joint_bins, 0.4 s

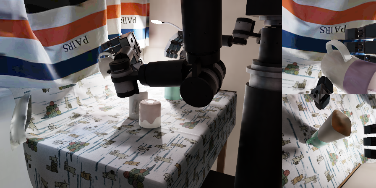R joints 70 -96 -94 -117 -97 38 90, 375 -289 211, 17 28 -95, -55 82 14, 114, tips -110 -42 144, -160 -172 131, -135 -194 130, -108 -212 123. L joints -89 -95 -110 84 -89 -68 -9, 537 66 212, 85 27 -45, 52 -54 65, 53, tips -108 56 138, -131 139 132, -90 139 134, -65 156 127. Camera -87 921 377, 47 -84 -26, -87 -49 0

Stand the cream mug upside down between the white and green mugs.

128 128 128 128 128 128 128 255 128 128 128 128 128 128 128 128 128 128 128 128 119 127 189 76 51 202 72 115 128 128 128 128 128 128 128 128 128 128 128 128
